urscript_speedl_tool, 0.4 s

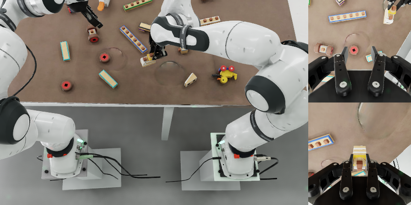R -6 1038 636, -27 95 -12, 38 -1 -92, 31. L -231 874 693, 34 94 7, 49 -12 -86, 50. Camera 1153, 0 93 36, 100 0 0

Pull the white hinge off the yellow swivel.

speedl(in_tool([-0.058, -0.114, -0.064, -0.15, -0.14, 0.05]), a=5) # right
rq_move(255) # right
speedl(in_tool([0.082, -0.028, 0.055, -0.15, -0.07, 0.13]), a=5) # left
rq_move(109) # left
